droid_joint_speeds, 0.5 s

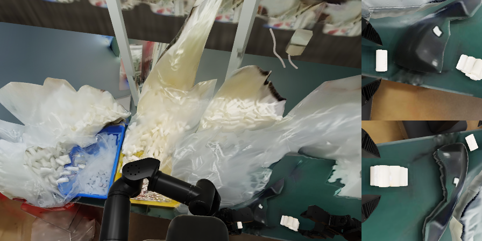R joints 71 -46 -62 -124 -6 12 76, 196 -474 77, 15 34 -93, 92 -38 1, 56. L joints 102 175 79 -113 104 47 41, 197 -208 41, 5 -52 -85, -99 -10 0, 50. Camera 22 35 1252, 49 1 -87, 2 -100 0

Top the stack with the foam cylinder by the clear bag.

[0.00, 0.00, 0.00, 0.00, 0.00, 0.00, 0.00, 0.41, -0.15, -0.39, 0.14, -0.43, 0.23, 0.09, 0.10, 0.41]
